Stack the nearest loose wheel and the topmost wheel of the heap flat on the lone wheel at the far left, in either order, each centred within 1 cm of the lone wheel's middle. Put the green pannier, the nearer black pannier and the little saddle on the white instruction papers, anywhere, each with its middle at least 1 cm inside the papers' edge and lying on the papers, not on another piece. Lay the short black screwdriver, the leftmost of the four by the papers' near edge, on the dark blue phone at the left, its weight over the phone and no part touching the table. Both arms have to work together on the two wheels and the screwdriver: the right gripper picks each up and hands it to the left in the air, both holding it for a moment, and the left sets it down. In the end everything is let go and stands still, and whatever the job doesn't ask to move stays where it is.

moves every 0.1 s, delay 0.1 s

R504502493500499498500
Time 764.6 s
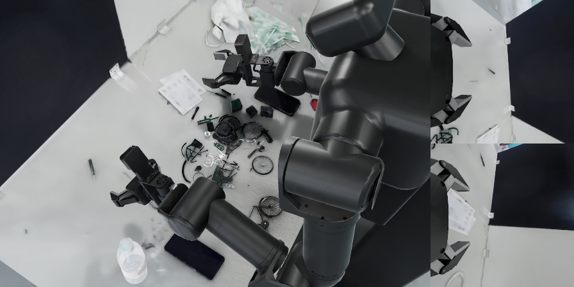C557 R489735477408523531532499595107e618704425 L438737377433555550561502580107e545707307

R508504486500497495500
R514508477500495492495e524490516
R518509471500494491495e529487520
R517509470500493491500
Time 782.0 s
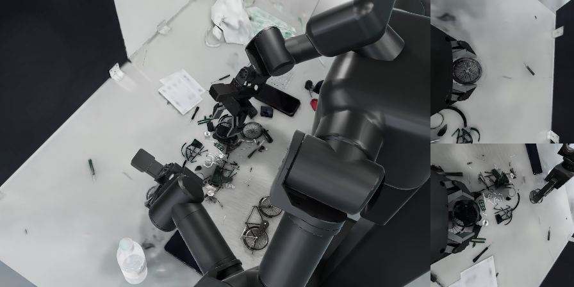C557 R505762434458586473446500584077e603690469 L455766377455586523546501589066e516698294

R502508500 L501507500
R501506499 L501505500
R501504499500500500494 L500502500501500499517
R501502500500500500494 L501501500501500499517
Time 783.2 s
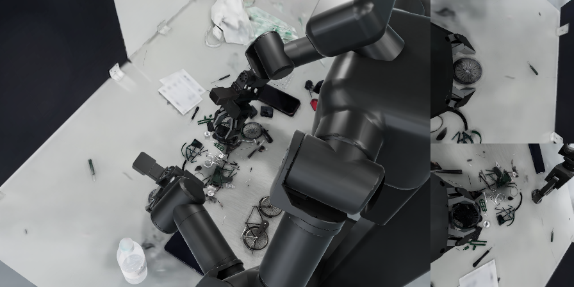C557 R505765434458586473446500584060e603690468 L456768377456587523546500589082e517698295

R501495501500500500494 L500495500
R501490501500500500504 L500490500
R499480499 L500480500
R499473499 L500474500
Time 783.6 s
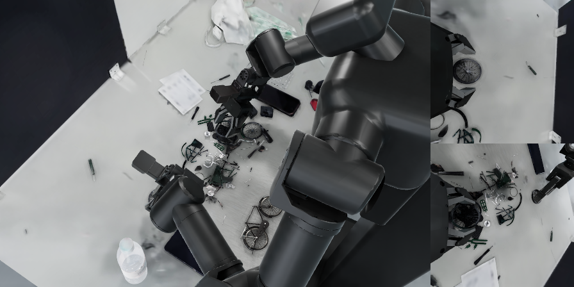C557 R506763434458587473446500584060e603690469 L456765377456587523546500589082e517698294

R497475500 L498477501
R497481501 L498484501
R498490499 L499492501
R498496499 L499497501
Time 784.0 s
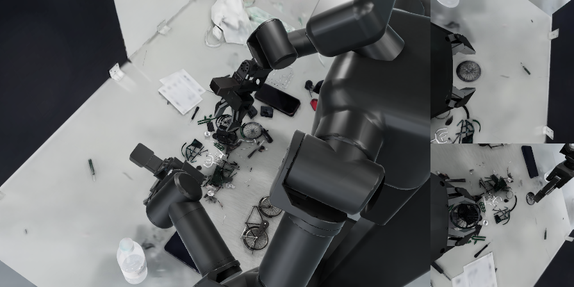C557 R506755434458587473446500584060e604688471 L456758377456587523546500589082e516697293

hold
R499498499
R499499499
R499499499
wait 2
R498496497498500501500 L503497501502499498500
R498494495496500503500 L505495502505499496500
R497490492491500505500 L509490503509498493500
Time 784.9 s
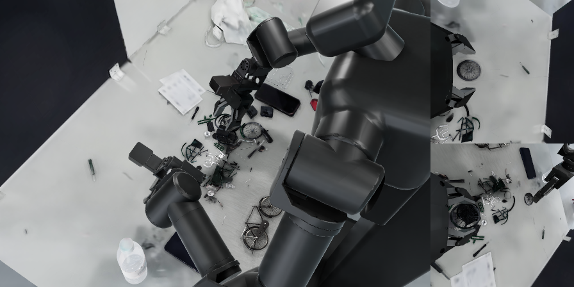C557 R505753434457585471446501584060e604688471 L456757378457587525546497589082e516697293

R499488489487499506500 L512487504512497491500
R498486490487499508500 L513484505514496490500
R498487489486499508500 L515484504514496489500
R498487489486500508500 L514483504515496489500
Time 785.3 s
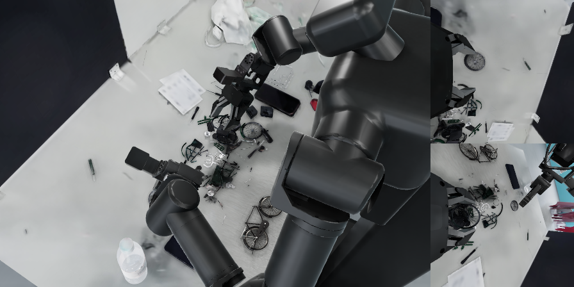C557 R502746428448573455443510581060e610687470 L462751381468587539540475588082e519696289

R498487490486500508500 L514484504515496489500
R499486488485499508500 L514484504514496488500
R498487488485499507500 L515484504514497488500
R497487487486499507500 L514483504515496489500
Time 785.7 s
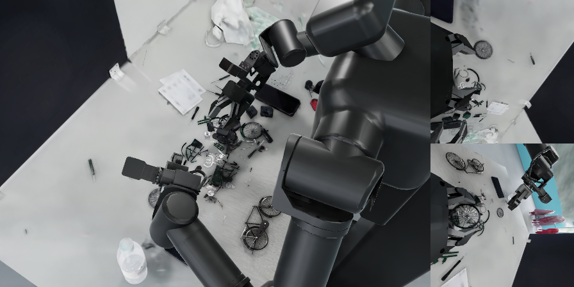C557 R501739422441554440439520577060e615688468 L468743383481580556529450581082e524696285

R497486488486500508500 L514484504515496489500
R497485488485500508500 L515484505514496488500
R497486487485499508500 L515484505514496488500
R496486487485499508500 L515484505515496489500
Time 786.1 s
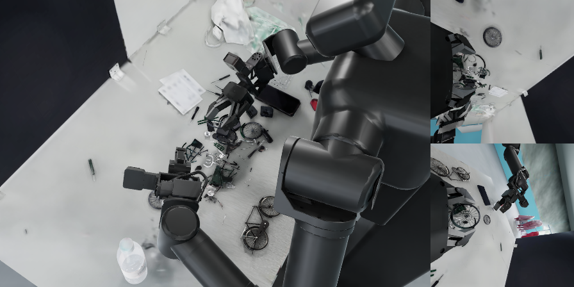C557 R499731417437532429435528571060e617691463 L475736386491569572515429569082e529696282

R496486488485499508500 L515484505515496489500
R496486488485500508500 L515484505515496488500
R496486487485500508500 L515484505514496488500
R497486486485499508500 L514485504514496488500
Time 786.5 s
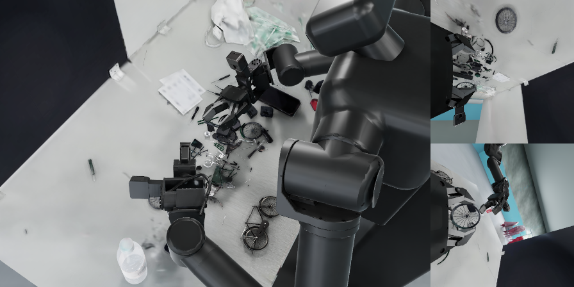C557 R497724411435507424430533563060e615696456 L481728389497552585498414552082e536696281

R496486486485499508500 L515484505515496488500
R496485486485499508500 L515485504514497488500
R496485486485499508500 L516485505514497488500
R495485487486499508500 L514485505514496488500e522504507
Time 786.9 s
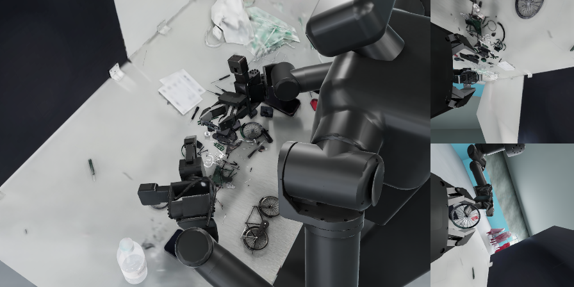C557 R496717406438481424424537553060e612701447 L487720391500532595481407532082e543697281

R495486487487499507500 L515485505514496488500e523504508
R496490491490499505500 L512489509512497490500
R498495493494499503500 L509494513508498493500
R499498497497500502500 L506497510505499496500
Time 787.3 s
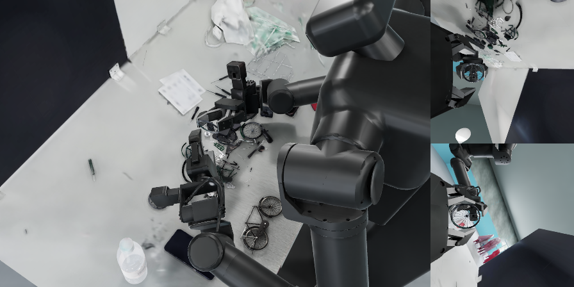C557 R494711402442463428419538546060e607704440 L492715394499515599466407513082e550699284

L502499510502499498495
L500501511500500499495
L500501511
L500501509
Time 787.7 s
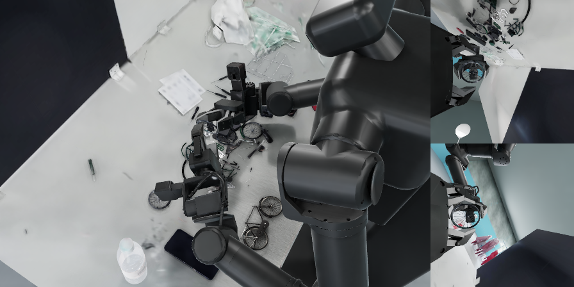C557 R494711401442461428419537545060e607704439 L494714399499512599463408511077e551700287

Re499498507 L500502508
Re499498508 L500501505
L500501505
L500502506
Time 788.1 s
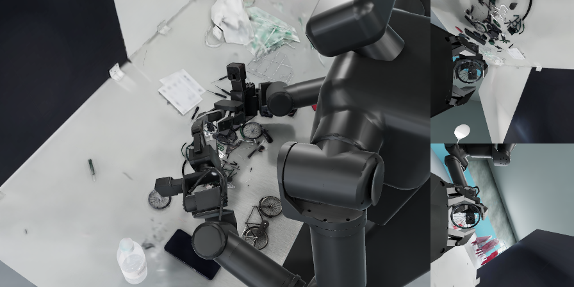C557 R494711401442461428419537545060e606704440 L494714401499512599463408511077e550701289

L500502507e495500499
L499501504501499500494e495499497
L501501501500500500494
L501501500500500500489
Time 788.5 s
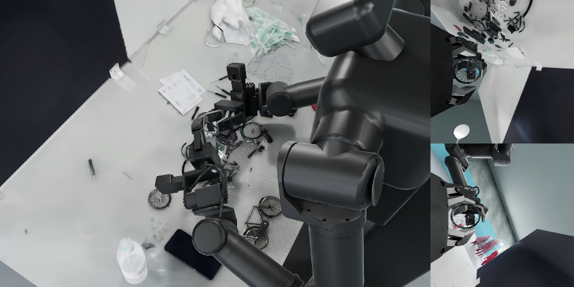C557 R494711401442461428419537545060e606704440 L493714403499511599463408510074e549701289

L500501500500500500489
L500501500500500500489
L501501500500500500489
L501501500500500500489
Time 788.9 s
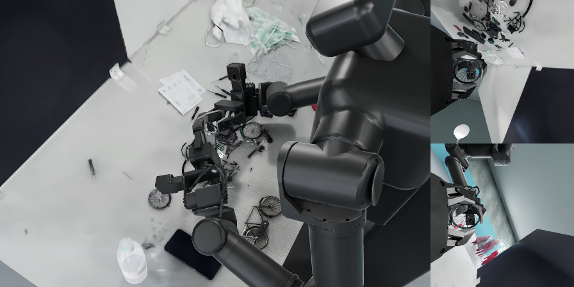C557 R494711401442461428419537545060e606704441 L493714403499511599463408510061e549701289

L500501500500500500489
L500501500500500500494
L501501500500500500494
L501501500500500500494
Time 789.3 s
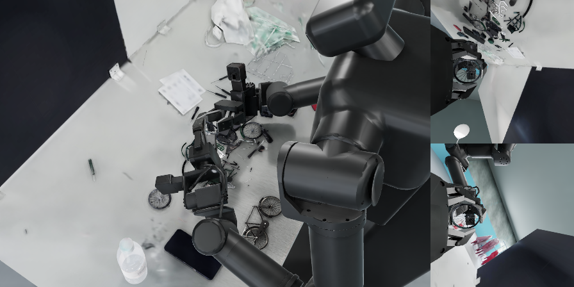C557 R494711401442461428419537545060e606704441 L493714403499511599463408509061e549701289

L500500500500500500504
L500500500
hold
R500499500500500500519
R500499500500500500519
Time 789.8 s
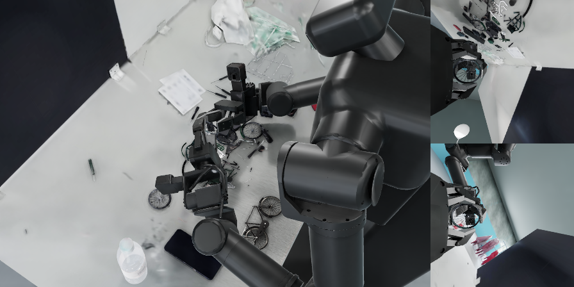C557 R494711401442461428419537545062e606704441 L493714403499511599463407509061e549701289

R500500500500500500514
hold
hold
hold
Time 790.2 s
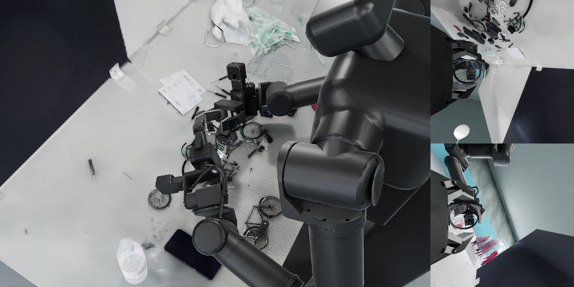C557 R494711401442461428419537545078e606704441 L493715403499511599463407510061e549701289

hold
R503504504 L500500496
R506506509501500499500 L499500491499500501500
R507511518506499498500 L496503486495501503500
R507515523510497498500 L493506483492502506500
R500516525514496498500 L488510486489502509500
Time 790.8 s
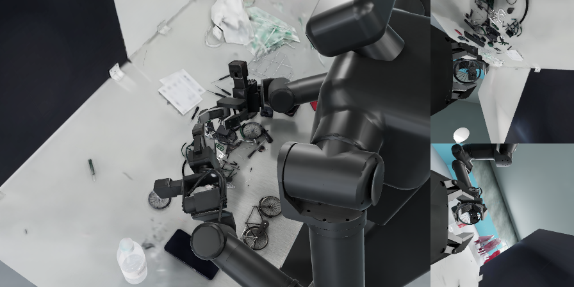C557 R496714405443466426419537546078e607703444 L493716399500515599466407514061e548700286

R494517524517496497500 L486514490486503511500
R492516524518496497494 L484514492486503512500
R492517524519495496494 L483514492486503513500
R492517524519495496494 L483514492486503512500
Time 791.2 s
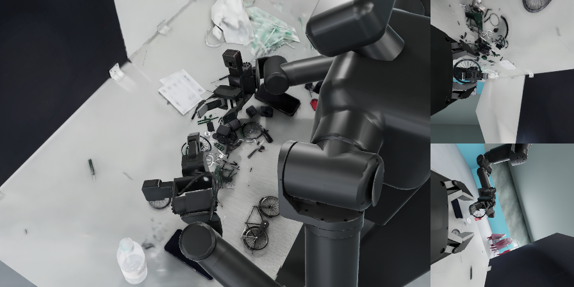C557 R495722415447488416417529548075e604699455 L487723395500535594481408534061e542698283

R492516524518495497500 L483513493486504512500
R493516523518495496500 L484513493486504512500
R493516523519495496500 L484513493486504512500
R492516523519495497500 L485514493485504512500
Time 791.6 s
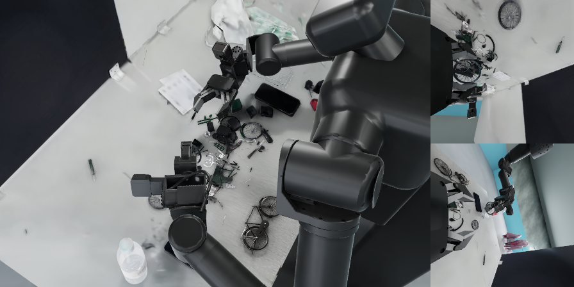C557 R492729424453514413415521549071e599694464 L481729391497554584499416554061e534697282

R492516523518495496500 L485514493485503512500
R493516523518495496495 L485513494486504512500
R493516524518494496495 L485513494486504512500
R493517524518494496494 L484514493486504512500
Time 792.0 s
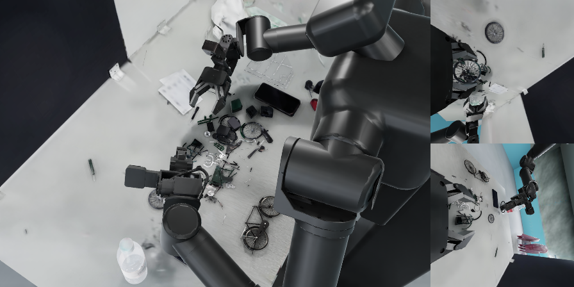C557 R489737434461540417413513547069e593689470 L474736387490570570516431571061e528696283

R492516524518495496500 L485515493486504512500
R492516523518495496500 L485515493485503512500
R492515523518495497500 L486514493486504512500
R493515523518495497500 L485514494486504511500
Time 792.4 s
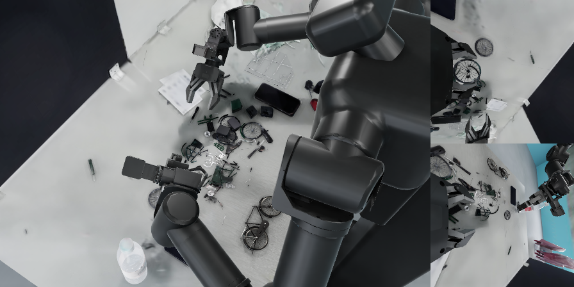C557 R487744444470563428410507543064e585685473 L468743384479581554530452583061e522695285

R493515522518495496500 L484515493485503511500
R495509513510497497500 L491508497492502507500
R495507510508497498500 L493507498493503506500
R496511513511496498500 L490510495490503508500
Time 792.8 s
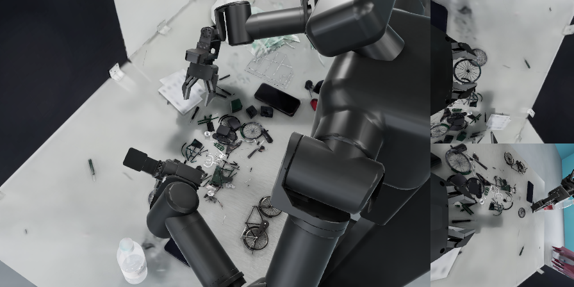C557 R484750451477578441408502539064e579682475 L463748381470586541538472588061e518695287

R495508511510497498500 L491509496491502507500
R497505508506498498500 L493507497493502506500
R499503505504499499500 L493507498494502505500
R499503503503499500500 L494506498494501504500
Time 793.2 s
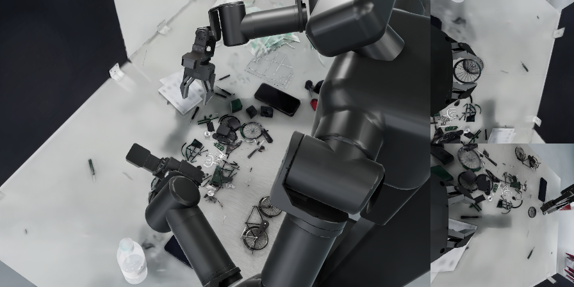C557 R483753455482585450407501536064e576681475 L459751379462587531543487589061e516695289

R499502502503499500500 L495505498495501504500
R499502503 L496504499496502503500
L496504499496501503500
L494504498495501504500
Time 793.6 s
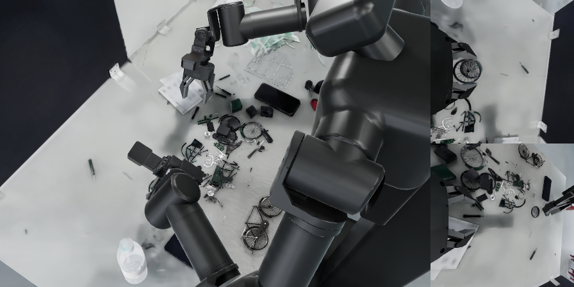C557 R483754457482586453406500535064e575681475 L457753378458587526545495589061e515696291

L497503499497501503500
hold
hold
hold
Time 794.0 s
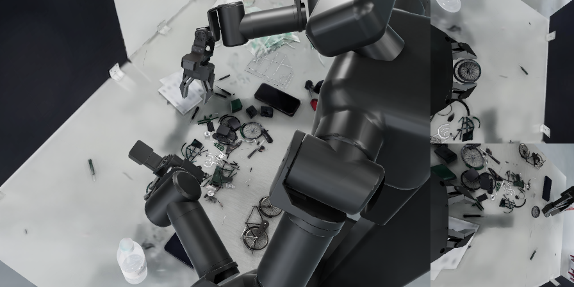C557 R483754457482586453406500535064e575681475 L456754377456587523546500589061e514696292

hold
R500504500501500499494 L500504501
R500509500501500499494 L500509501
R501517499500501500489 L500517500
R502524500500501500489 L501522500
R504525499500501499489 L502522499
